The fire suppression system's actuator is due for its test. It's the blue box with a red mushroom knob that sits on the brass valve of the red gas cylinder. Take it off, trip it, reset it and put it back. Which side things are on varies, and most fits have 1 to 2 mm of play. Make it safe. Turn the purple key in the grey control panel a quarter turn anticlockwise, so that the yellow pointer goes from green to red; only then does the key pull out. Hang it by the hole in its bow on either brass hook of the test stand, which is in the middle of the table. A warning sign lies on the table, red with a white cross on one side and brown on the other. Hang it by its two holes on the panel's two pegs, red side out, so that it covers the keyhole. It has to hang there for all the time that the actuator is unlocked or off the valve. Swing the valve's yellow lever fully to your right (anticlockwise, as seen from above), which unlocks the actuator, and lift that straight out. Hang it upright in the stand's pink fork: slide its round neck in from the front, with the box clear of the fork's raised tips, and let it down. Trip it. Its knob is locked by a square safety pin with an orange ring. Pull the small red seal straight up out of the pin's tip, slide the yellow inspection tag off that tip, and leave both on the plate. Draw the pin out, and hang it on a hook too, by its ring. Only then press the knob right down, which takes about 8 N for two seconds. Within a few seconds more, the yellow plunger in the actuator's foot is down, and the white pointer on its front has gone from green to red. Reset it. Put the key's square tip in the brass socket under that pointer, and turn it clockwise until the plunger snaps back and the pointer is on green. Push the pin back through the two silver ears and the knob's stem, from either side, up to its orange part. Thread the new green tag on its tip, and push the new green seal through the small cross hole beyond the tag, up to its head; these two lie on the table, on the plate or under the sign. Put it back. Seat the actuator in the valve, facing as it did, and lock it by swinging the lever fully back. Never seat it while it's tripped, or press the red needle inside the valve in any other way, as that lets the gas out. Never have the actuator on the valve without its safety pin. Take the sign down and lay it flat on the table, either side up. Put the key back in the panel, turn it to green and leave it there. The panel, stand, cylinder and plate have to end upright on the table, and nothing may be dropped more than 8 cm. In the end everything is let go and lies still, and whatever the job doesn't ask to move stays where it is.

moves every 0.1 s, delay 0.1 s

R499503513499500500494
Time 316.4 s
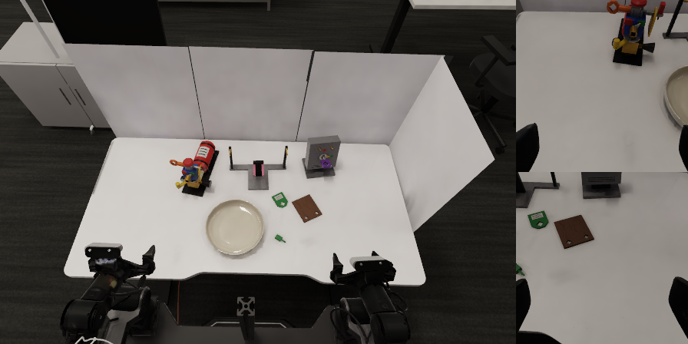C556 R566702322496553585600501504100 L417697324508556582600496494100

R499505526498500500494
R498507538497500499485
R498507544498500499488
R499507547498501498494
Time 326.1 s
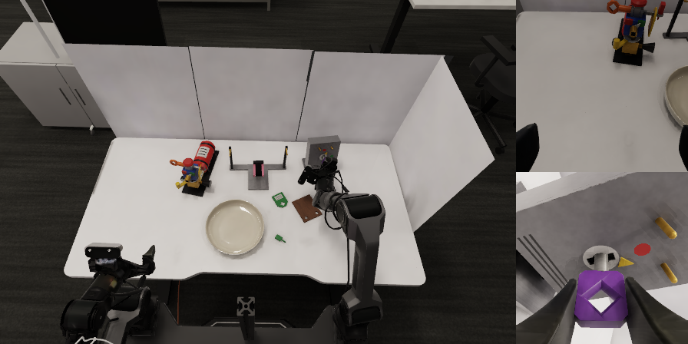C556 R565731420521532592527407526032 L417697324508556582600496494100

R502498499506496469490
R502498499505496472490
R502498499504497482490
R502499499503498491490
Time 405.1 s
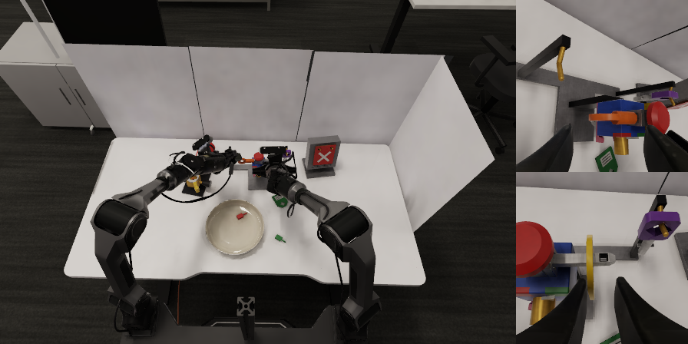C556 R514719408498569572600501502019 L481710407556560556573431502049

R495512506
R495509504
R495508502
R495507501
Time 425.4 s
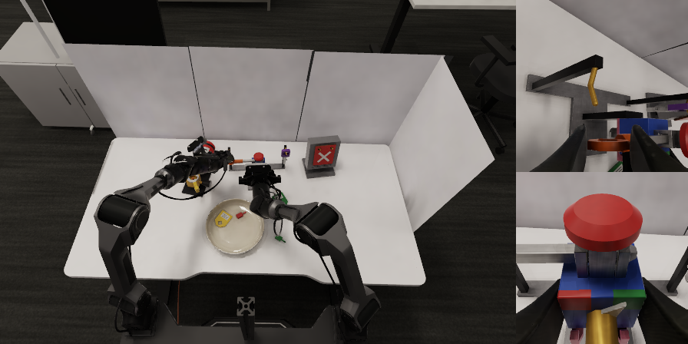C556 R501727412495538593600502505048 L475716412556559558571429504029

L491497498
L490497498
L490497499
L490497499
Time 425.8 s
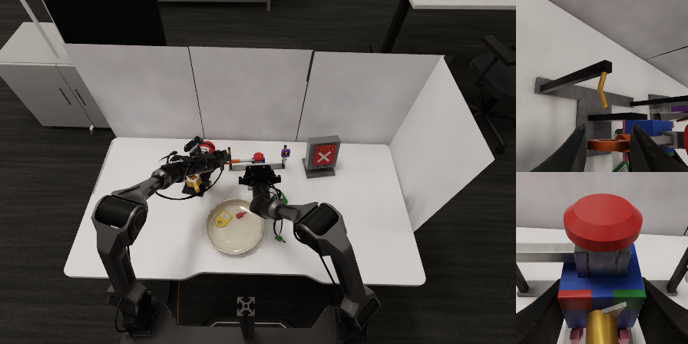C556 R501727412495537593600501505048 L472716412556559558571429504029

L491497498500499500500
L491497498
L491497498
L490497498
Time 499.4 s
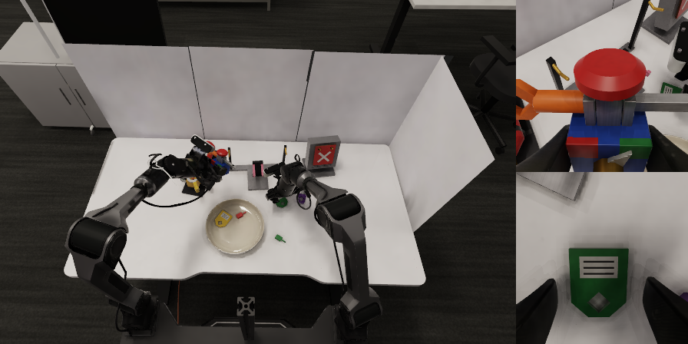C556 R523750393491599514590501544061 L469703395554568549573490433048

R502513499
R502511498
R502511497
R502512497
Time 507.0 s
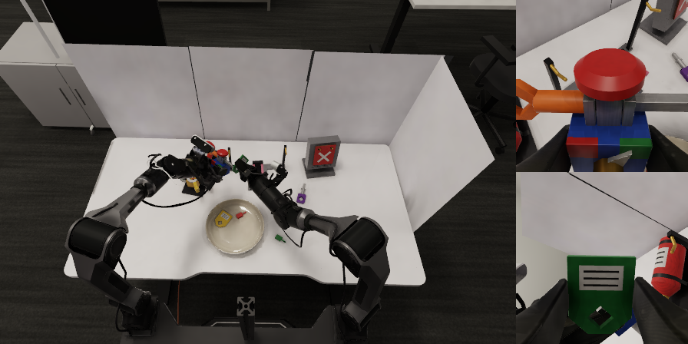C556 R487692391440505580536591521045 L469703395555568549573489432048

R499500501
R498501502
R497501502
R497500502
R496500503501499501500
R496500503
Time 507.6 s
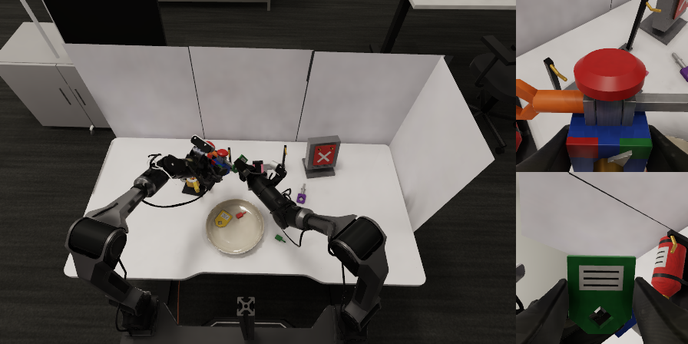C556 R486692392440505580536591521045 L469703395555568549573489432048

R496500503
R497498503
R497497503
R497497502
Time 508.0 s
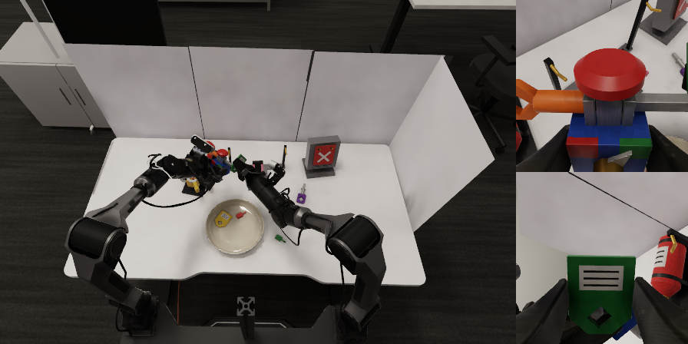C556 R485693393440505580536591521045 L469703395555568549573489432048

R497497502
R498497501
R499498500
R499498500
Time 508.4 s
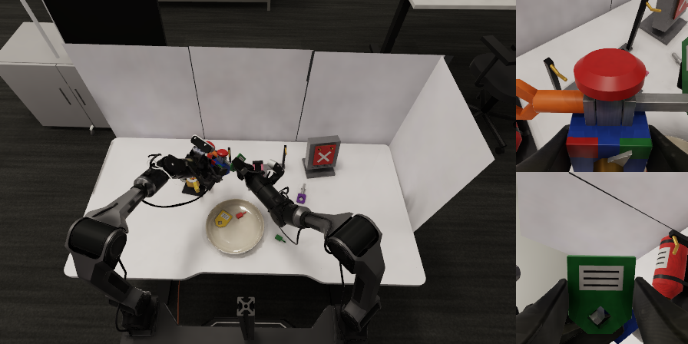C556 R485693393440505580536591521045 L469703395555568549573489432048

R499498500
R499498500
R500498500
R500498500
R500498500
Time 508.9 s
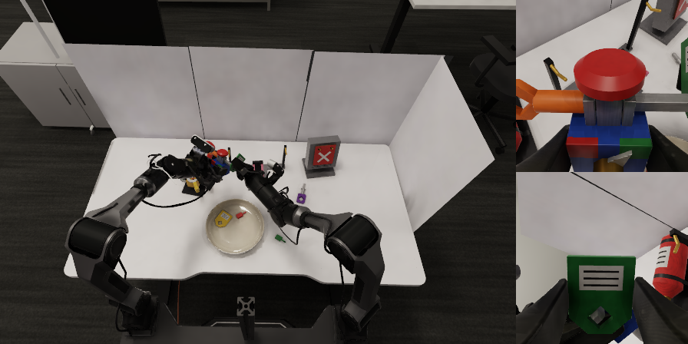C556 R485693393439505579536591522045 L469703395555568549573489432048

hold
hold
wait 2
R498500502
R495500503
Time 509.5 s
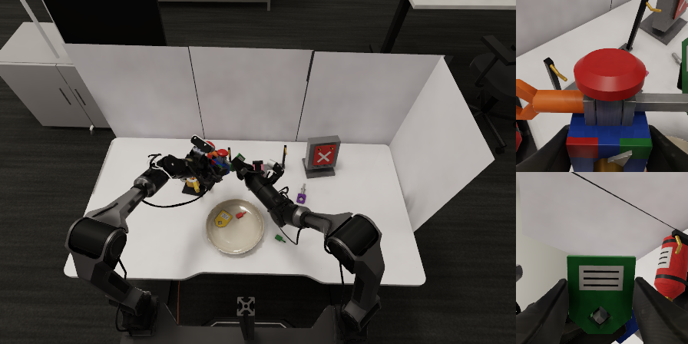C556 R485693393439504579535591522045 L469703395555568549573489432048

R496501503
R495502503
R494503504
R493503504
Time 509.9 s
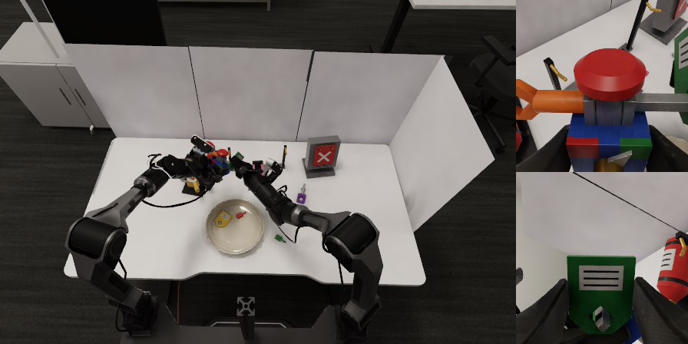C556 R483692394439503579534591523045 L469703395555568549573489432048

R493503505
R495504503
R497504501
R499505500
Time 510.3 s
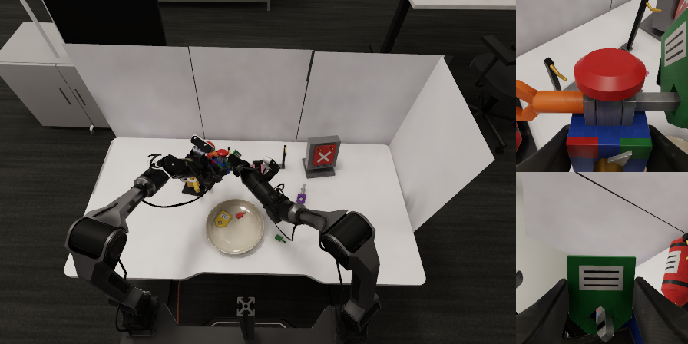C556 R481692396439502579534591524045 L469703395555568549573489432048

R499505500
R499505500
R500505500
R500503500
R500502500
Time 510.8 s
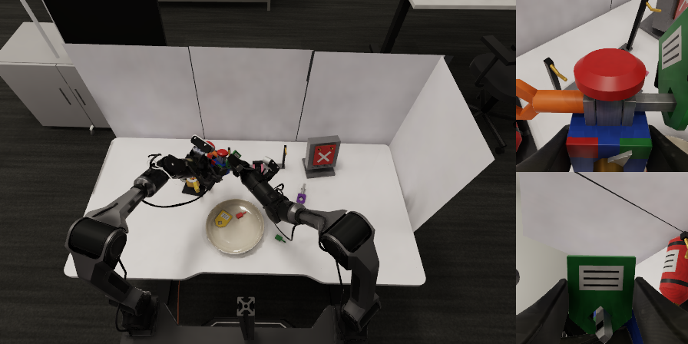C556 R481693396439503579535591523045 L469703395555568549573489432048

hold
hold
hold
hold
R500500499500500501514
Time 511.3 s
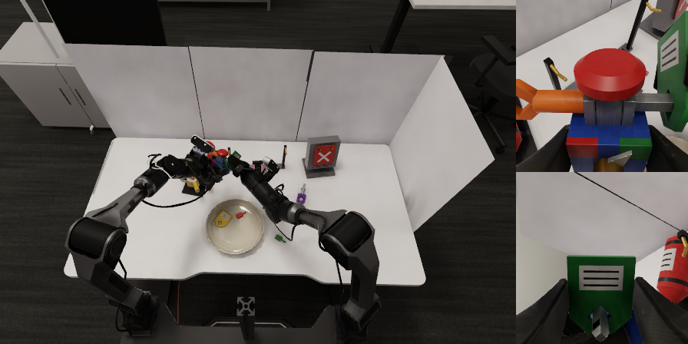C556 R481693396439504579535591522045 L469703395555568549573489432048

R500500499500500501514
R500499500500500501509
R500499500
hold
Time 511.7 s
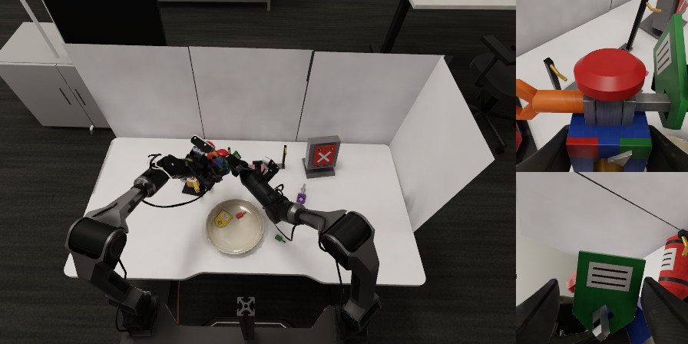C556 R481693396439504579535591522058 L469703395555568549573489432048

hold
R505500493
R511500485
R516501479500500499500
R518499477499500497500
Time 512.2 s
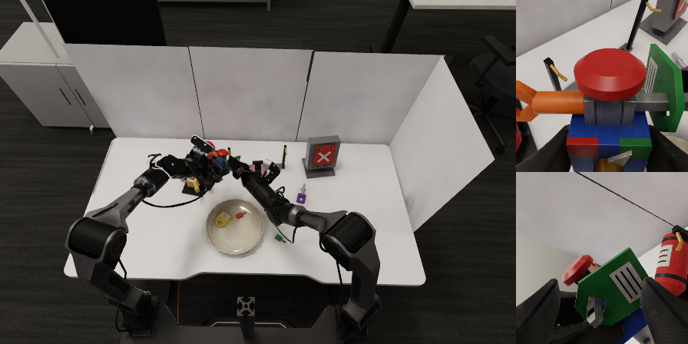C556 R483695393439505579536591521058 L469703395555568549573489432048

R521505476497498488500
R523514475494497479500
R523527475491495469491
R522536476490493463491
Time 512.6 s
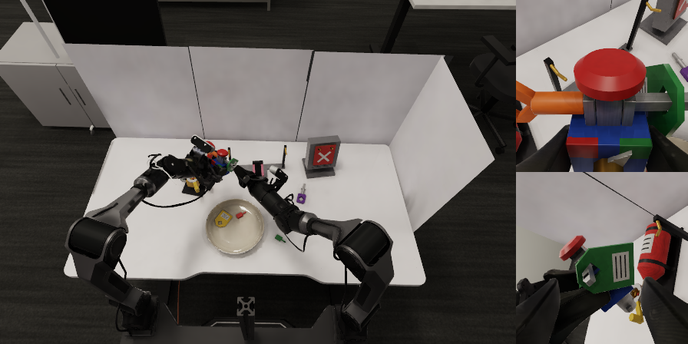C556 R488696385439516577546587518056 L469703395555568549573489432048

R523540478490490461491
R525541479489488460495
R526540479490486461493
R525536480491484461495
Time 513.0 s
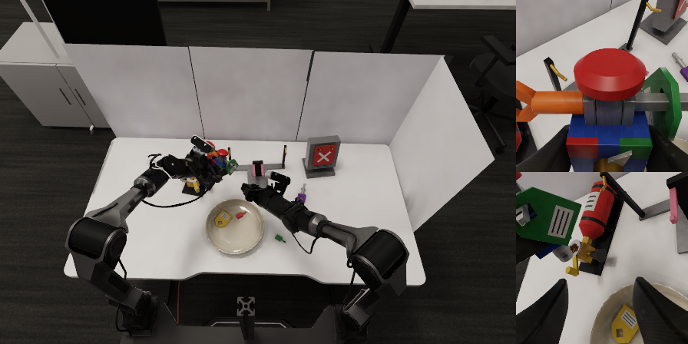C556 R494709377444551566575565514045 L469703395555568549573489432048

R525533480492482463492
R526532480492480464494
R526532480490478466494
R526534480489477467500
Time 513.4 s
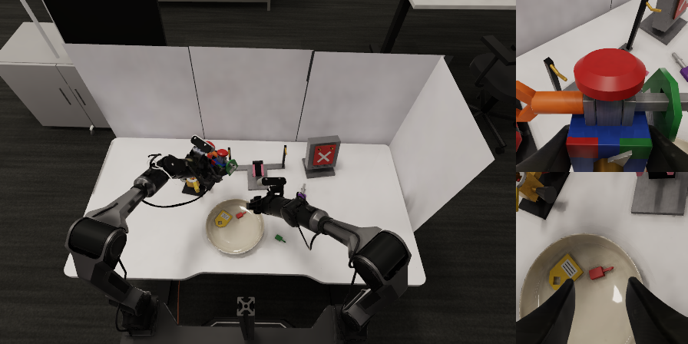C556 R501719370457576548590534527035 L469703395555568549573489432048

R526535479488475467500
R527536478487475469500
R527534478486473470500
R527533478486472471500
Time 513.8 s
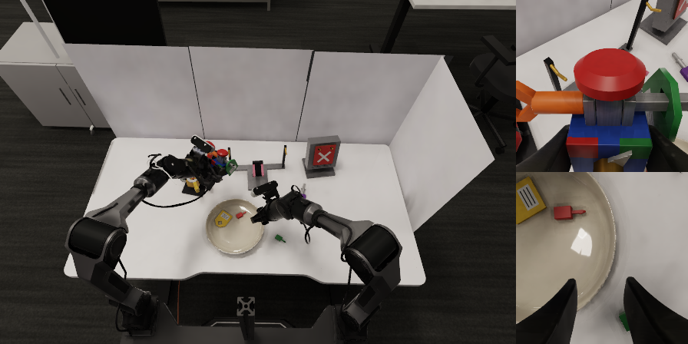C556 R507730363475593527587510549033 L469703395555568549573489432048

R527532479484471473500
R527531479483471474500
R524525481484475479500
R522520483486479482500
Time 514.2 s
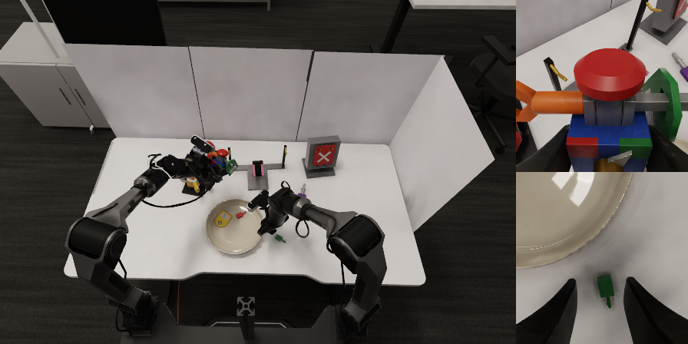C556 R514740357495600505569499573033 L469703395555568549573489433048

R516512490491487489500
R511506494494493493500
R507502497497497496500
R505500498498499497500
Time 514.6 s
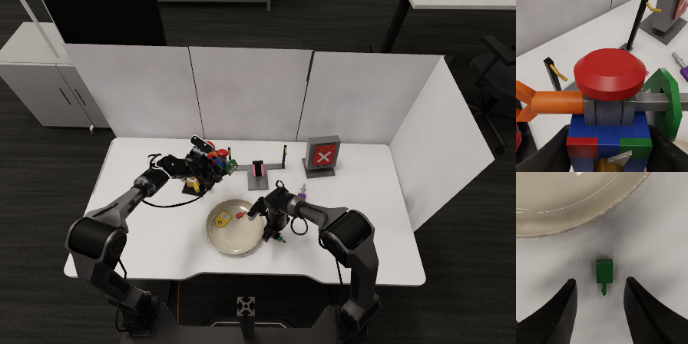C556 R517744354504600497558500582033 L469703395555568549573489433048

R505500498498499497500
R506500498499499497500
R505500498
R503500499
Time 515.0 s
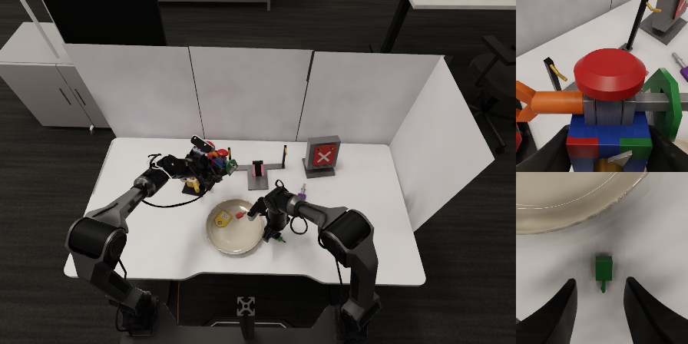C556 R517743354506600496557500582033 L469703395555568549573489433048

R502501498
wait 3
R501503499
R502506499499501500500
R502509500
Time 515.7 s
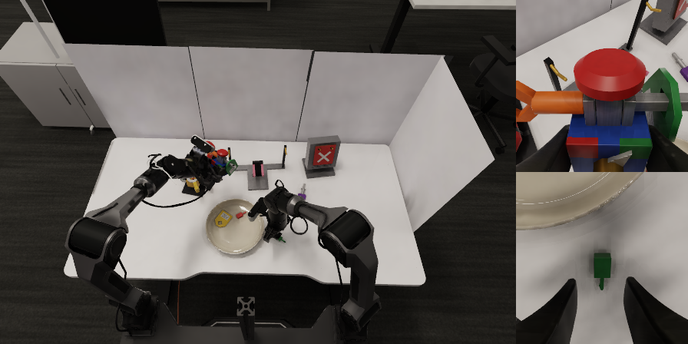C556 R518744354507600495557500582033 L469703395555568549573489433048

R501510501
R501511501
R500508502
R500508503
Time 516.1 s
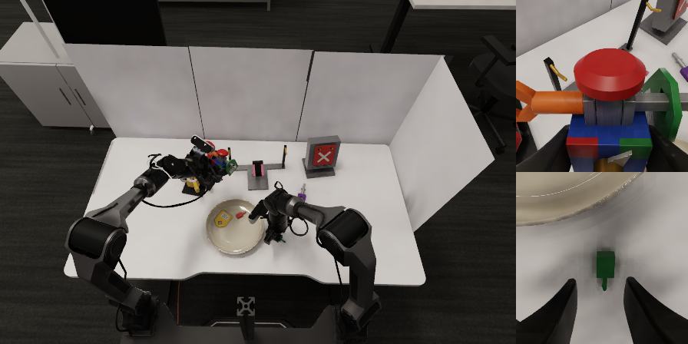C556 R519746353509599493557500582033 L469703395555568549573489433048

R500509503
R500510503
R501511503
R501511503501502501500
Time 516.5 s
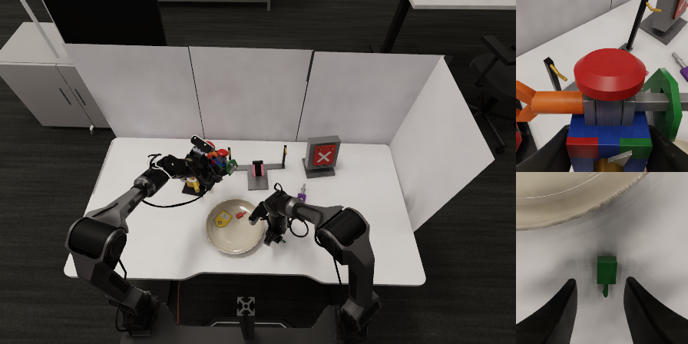C556 R519749353509599493557501582033 L469703395555568549573489433048

R501509503
R500509503
R500509504
R501509504
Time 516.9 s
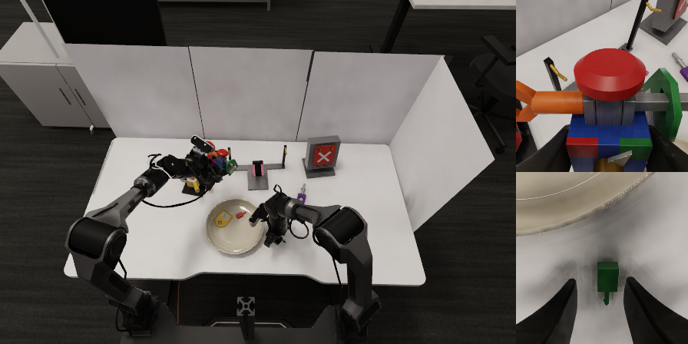C556 R519751352509599493557501582033 L469703395555568549573489433048

R501509504
R501509504
R500509504
R500509503
